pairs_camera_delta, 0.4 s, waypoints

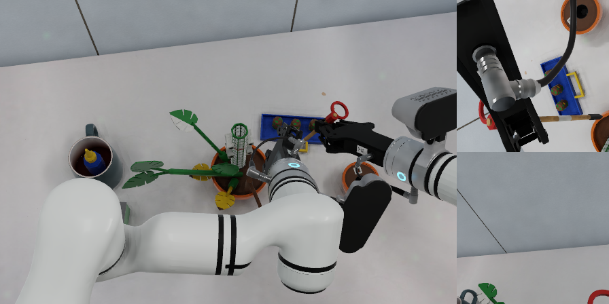R 141 -39 873, -59 -33 74, 81 -25 53, 5. L 74 -12 869, -2 -33 94, -40 87 29, 35. Camera 1030, 0 -35 -94

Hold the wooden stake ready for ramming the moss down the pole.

R: position x=+0 y=+0 z=+0 grip=-5 | L: position x=+15 y=+2 z=+3 rotation rx=-0.8 ry=+13.3 rz=-21.3 grip=-3
